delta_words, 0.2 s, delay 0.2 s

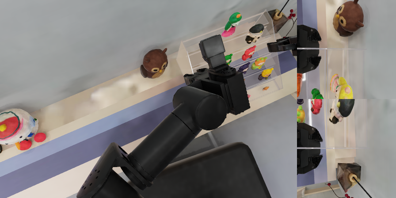R 430 726 363, -16 90 40, 93 0 36, 3. L 147 721 251, -19 87 46, 93 1 37, 3. Camera 847, 0 97 23, 100 0 0

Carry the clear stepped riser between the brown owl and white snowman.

R up 5 away 3 tipaway 1 close 3 L up 4 away 3 tipaway 0 close 3
